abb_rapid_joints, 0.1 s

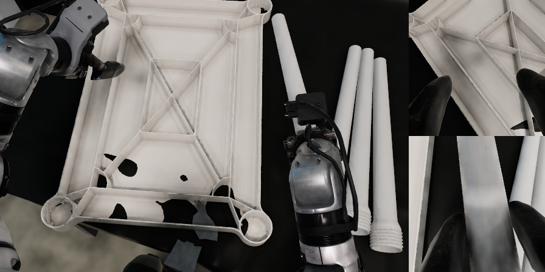R joints -53 -15 19 12 4 80 15, 409 -111 106, 61 5 -79, 44 -85 28, 37. L joints -61 65 -24 14 -26 75 -39, 389 260 194, 63 -13 -77, -33 -94 -11, 59. Camera 89 -38 714, 39 15 -91, 35 -94 0
T_ROB_R: MoveAbsJ [-53.3,-14.9,18.6,12.3,4.1,80.2,14.5], vmax, fine, tool0;
T_ROB_R: g_MoveTo 37.2;
T_ROB_L: MoveAbsJ [-61.0,64.7,-24.0,13.9,-25.5,74.8,-39.3], vmax, fine, tool0;
T_ROB_L: g_MoveTo 59.2;

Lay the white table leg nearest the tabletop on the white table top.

T_ROB_R: MoveAbsJ [-52.6,-20.6,27.0,4.7,4.3,76.0,19.2], vmax, fine, tool0;
T_ROB_R: g_MoveTo 0.0;
T_ROB_L: MoveAbsJ [-62.9,66.2,-28.8,14.0,-26.0,70.1,-47.1], vmax, fine, tool0;
T_ROB_L: g_MoveTo 60.3;
